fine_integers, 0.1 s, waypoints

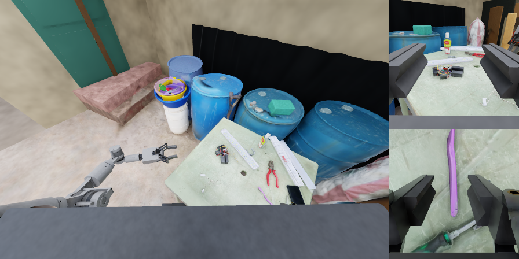R 217 -504 62, 37 21 -91, 49 -87 0, 36. L 516 122 221, 16 -99 1, -99 -16 0, 57. Base. Camera 107 0 937, 64 0 -77, -1 -100 -1
21729,-50354,6232,-28659,-7489,-6387,3619,51633,12209,22103,13253,-11227,13329,5727,0,0,0

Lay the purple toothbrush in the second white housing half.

23345,-49515,4388,-28659,-7489,-6387,3808,51597,12223,22060,13326,-11185,13266,5772,-1,1,-2
